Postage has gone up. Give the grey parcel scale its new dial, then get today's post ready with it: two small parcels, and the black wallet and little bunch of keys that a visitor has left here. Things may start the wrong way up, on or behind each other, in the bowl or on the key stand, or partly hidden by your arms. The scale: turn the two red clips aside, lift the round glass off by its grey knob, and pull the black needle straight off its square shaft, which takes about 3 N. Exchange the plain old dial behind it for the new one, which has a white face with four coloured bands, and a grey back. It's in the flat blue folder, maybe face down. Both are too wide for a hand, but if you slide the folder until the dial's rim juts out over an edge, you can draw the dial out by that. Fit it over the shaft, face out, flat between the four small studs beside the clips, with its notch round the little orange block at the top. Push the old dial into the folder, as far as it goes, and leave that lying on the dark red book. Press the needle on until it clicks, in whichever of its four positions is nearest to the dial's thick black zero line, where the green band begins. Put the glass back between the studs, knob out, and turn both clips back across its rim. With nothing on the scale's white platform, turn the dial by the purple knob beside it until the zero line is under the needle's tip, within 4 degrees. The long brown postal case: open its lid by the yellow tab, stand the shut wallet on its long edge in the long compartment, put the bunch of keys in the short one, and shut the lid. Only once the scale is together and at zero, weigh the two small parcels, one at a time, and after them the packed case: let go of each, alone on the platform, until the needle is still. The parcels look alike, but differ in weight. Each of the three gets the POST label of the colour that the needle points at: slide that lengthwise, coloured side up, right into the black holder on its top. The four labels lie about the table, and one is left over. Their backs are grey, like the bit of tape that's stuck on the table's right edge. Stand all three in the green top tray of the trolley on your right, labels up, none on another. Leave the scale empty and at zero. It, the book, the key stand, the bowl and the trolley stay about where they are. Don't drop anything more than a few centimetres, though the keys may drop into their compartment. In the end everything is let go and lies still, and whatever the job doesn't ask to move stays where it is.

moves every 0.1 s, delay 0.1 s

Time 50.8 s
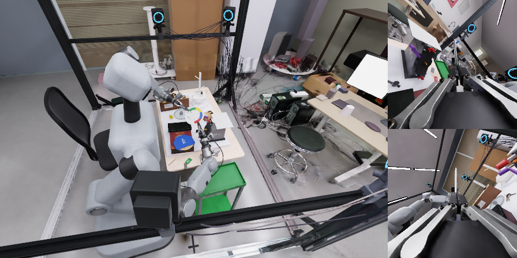C545 R504711480471458586529581550003e480729339 L489704500577512437471419449003e388618530

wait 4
L500500500500500500521
L500500500500500500521
L500499500500500500517
L500499498500501500505
L500499498
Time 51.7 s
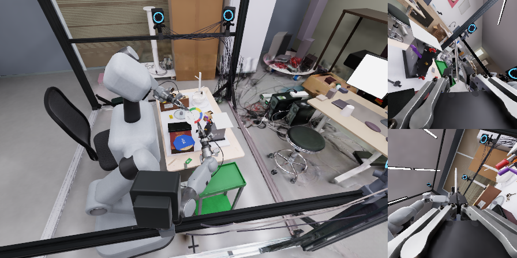C545 R504711480471457586529581550003e480729339 L489704500577512437471419449022e388618530

L500498498
L500498498
L489496505501500500500
L477494513503500500500
R506500499497504491498e515489489 L470508505516495497507
R513501499494507483498e522484483 L469522492528491493507
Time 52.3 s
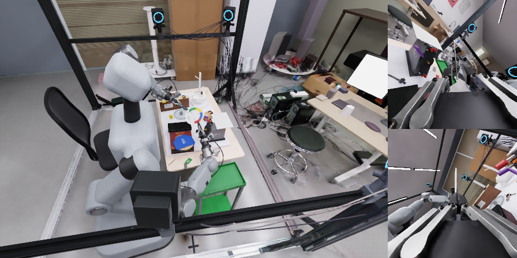C545 R505711480471459586531581549003e481728338 L484704504578516439471424443023e387614528

R518506498492509474498 L478528479530488493512
R519514500491510469498 L489530478530486493508
R520529499490510469498 L504534476528484496512e463520494
R517539499489509470498 L517534477527482497508
R509544499490506477498 L534537477526479496512e480571524
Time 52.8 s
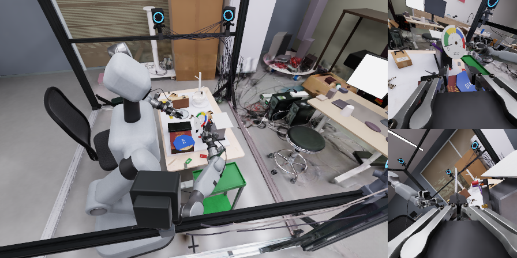C545 R516721479475488596574561527003e489721330 L477721500590535472483469407039e382611524

R504540499492504483498 L545542474527476494508e518603546
R501533501494503489498e496503500 L545533474521479493505e537604548
R500525500496502492498e495504501 L544523476516482491500e549600544
R499512500498501496498 L541514477512484490500e557594536
R499504500 L535511478508487491500e560585526
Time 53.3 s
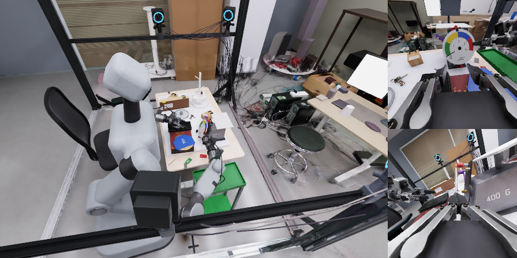C545 R518737479480505598589543516003e489720327 L488737496593536503505495400049e384637534

R498502500 L528511480503489493500e553573515
R498501501 L520514483501493496500e543555506
R498501501 L511508491501498498500
R498501500 L504502495
R498501500 L500499498
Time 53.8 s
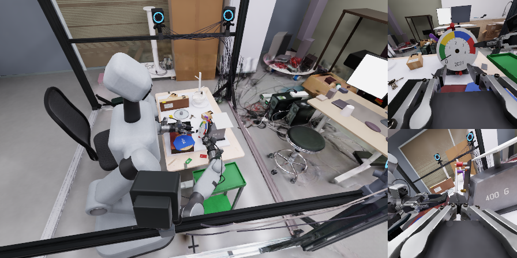C545 R519737479480505598589543516003e489720328 L498742490594528518519500402049e403663541

R498501501 L500498497
R497501501 L501498497
R498501501 L501498497
R497501501 L501498497
R497501500 L501498497
R497501500 L500498497
R497501501 L500499498
R498502501
R498502500
R498501500
R497501501
R497501501
R497501500
R502504502500498501498
R507507503500496501498
R513509504
R514509503
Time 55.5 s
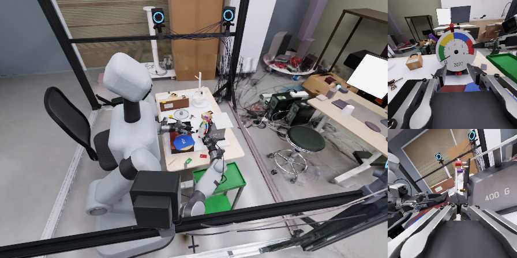C545 R520739479477505597588543518003e491720330 L499742490594528518518500402049e403663541

R507506502
R501503501
R498501501
R497500501
hold
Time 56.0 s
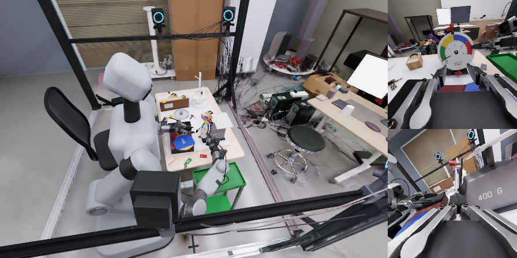C545 R523740480477505597588543518003e493719332 L499742490594528518518500402049e403663541

hold
R502502501
R506503502
R509504502
R509505502
R505504501
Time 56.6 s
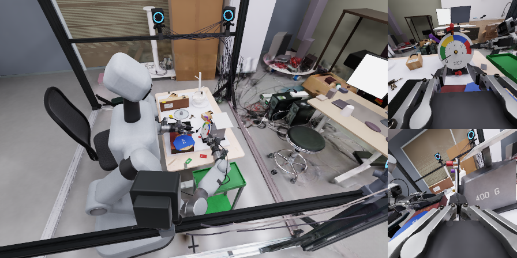C545 R525741481477505597588543519003e493719334 L499742490594528518518500402049e403663541

R502502501
R502502500
R502502500
R502502500
R502502501
R502502501
R502502500
R502502500
R502502500
R502502500
R502502500
R502502500
R502502500500501499515 L504500502505509502500
R502502500500501499515 L508500505510517505500
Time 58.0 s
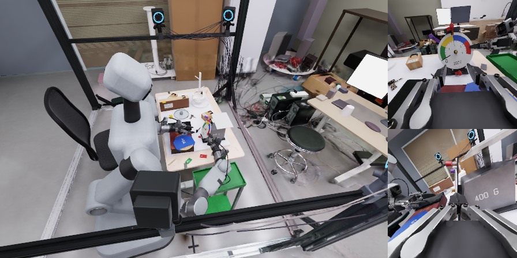C545 R526741481477505597588543519004e494719334 L499742489595528515515500401049e401661540

R503501491500500500513 L512499518515524507500
R502499482 L515497519517530507500
R500500476505508501500 L514495527518532507494
R495500476510516501500 L514495530517532507494
R482506478511522500500 L513495533517531506493
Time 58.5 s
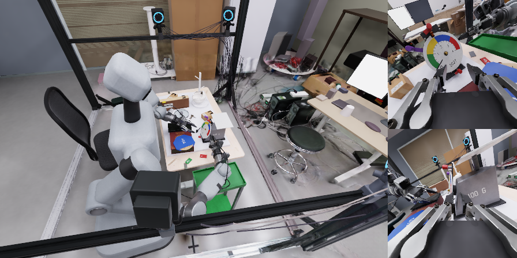C545 R530742474487501599590541512017e489720328 L502743491587543474463521410046e385644536

R480504481512526498500 L513496534517531505500e504502502
R476501481509523498500 L510499534516531506500e515510507
R478502479505521498500 L509501532516532507500
R485499481502514497500e460506485 L508503531516531508495
R486501485501508498500e471503490 L510502530515531507495
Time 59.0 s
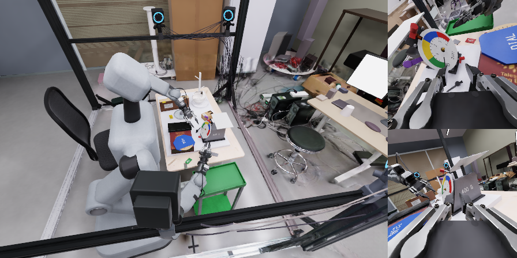C545 R525745464526488596591537479017e465728316 L503744502557562446419531450041e387646537

R496498490501505499500 L510504527515531507494
R495498497 L509507525515530508500
R497496500 L509512518515530508500
R498497500 L509516514515531509500
R498498500 L509520506514528509500e559526495
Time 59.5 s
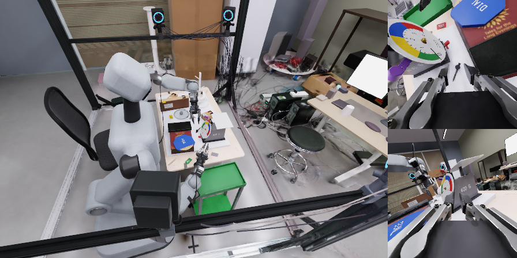C545 R522746461534488593589536472017e458728314 L503749513510583446403520512034e410661542

R498499500 L511521501513524508500e557507494
L507519498509518506500
L504515501508514506500
L502508503504506503500e519491497
L501502502
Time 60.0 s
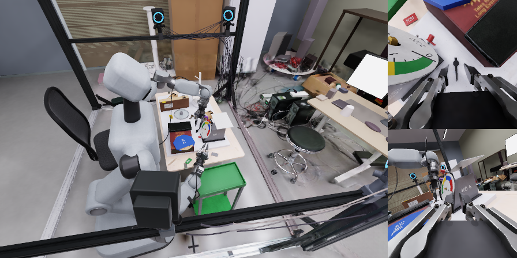C545 R522745461533487593589536473017e458728314 L505759514479592465415501552034e435665539

L501500502
hold
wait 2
R496501516496499501500
R492503531491499503500
R487499545489499505492
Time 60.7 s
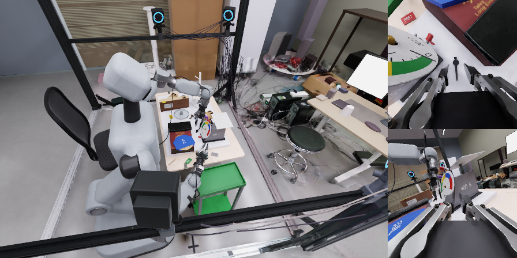C545 R521747464534493594589536471017e458729315 L506759514479592466415500553034e436664539

R486498550488499505492
R485497552488498505491
R486498551488498505500
R491499543490499504500e507510538
R495499536493499502500e506507534
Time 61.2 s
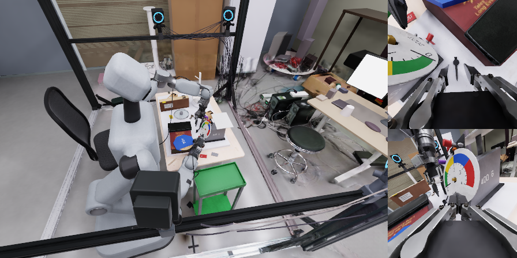C545 R516749485532516593586537464004e462733328 L506759514479592466415500553034e436663539

R505503522496500501496
R510506512
R510508505
R509505503
R498497494500500500506e506496491
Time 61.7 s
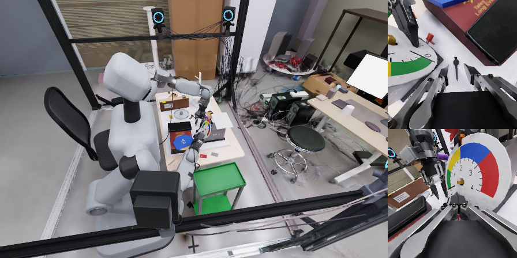C545 R517751496531523592585537463000e465735338 L506759514479592466415500553034e436663539

R486491486501500500506e501496481
R489490471506500497508
R499491459512500495507
R510500449512501494509
R513501449512501494506
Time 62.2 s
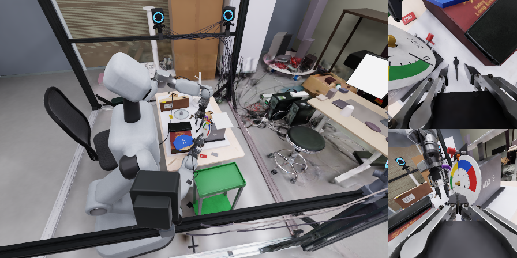C545 R516746483532509594587537467006e463732326 L506759514479592466415500553034e436663539

R513502454511501495508
R513503457510501496506e486495482
R510503468508501497506e488498489
R509505476505501498500
R504503489
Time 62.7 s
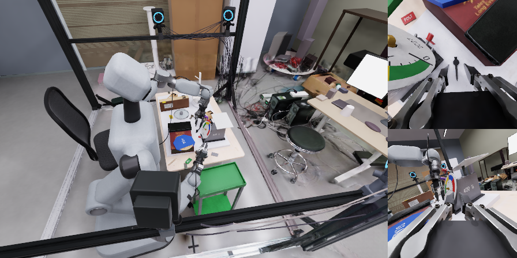C545 R521744462532488594590535474016e458729314 L506759514479592466415500553034e436664539

R503503496
hold
hold
L498510497
L497521493
L494522492
